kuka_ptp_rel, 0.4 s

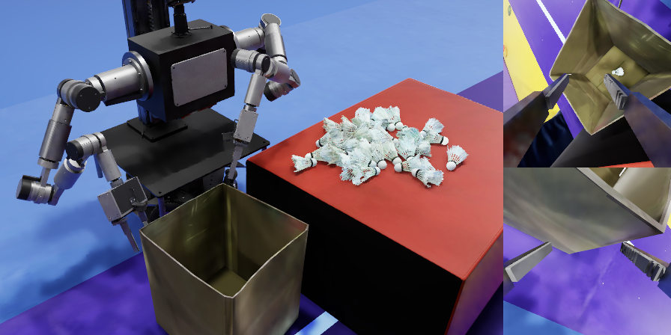R joints 99 -56 -78 -137 39 110 -20, 313 -397 333, 56 1 -83, 51 -79 34, 92. L joints -156 -124 142 -63 -40 86 58, 440 -171 528, 18 -54 -82, -68 54 -50, 49. Camera 1314 -885 1318, -61 55 -56, 67 74 0

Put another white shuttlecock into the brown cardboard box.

L: PTP_REL {A1 -0.40, A2 0.05, A3 -0.55, A4 0.50, A5 -0.11, A6 0.63, A7 -0.03}
L: GRIP(48.1)
